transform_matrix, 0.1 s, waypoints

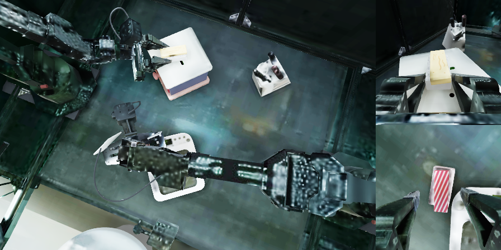R -101 156 67, 12 32 -94, 62 -77 -18, 51. L 172 158 125, 46 -84 -28, -88 -48 -2, 34. Camera -105 -7 689, 18 6 -98, 36 -93 1
right matrix: 0.779 0.616 0.115 -0.101 0.558 -0.766 0.319 0.156 0.285 -0.184 -0.941 0.067; gripper: 0.051
left matrix: 0.121 -0.878 0.463 0.172 -0.257 -0.479 -0.840 0.158 0.959 -0.017 -0.283 0.125; gripper: 0.034

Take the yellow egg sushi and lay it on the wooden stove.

right matrix: 0.776 0.621 0.113 -0.101 0.562 -0.762 0.323 0.156 0.286 -0.187 -0.940 0.067; gripper: 0.052
left matrix: 0.128 -0.874 0.468 0.172 -0.256 -0.485 -0.836 0.158 0.958 -0.013 -0.286 0.124; gripper: 0.017
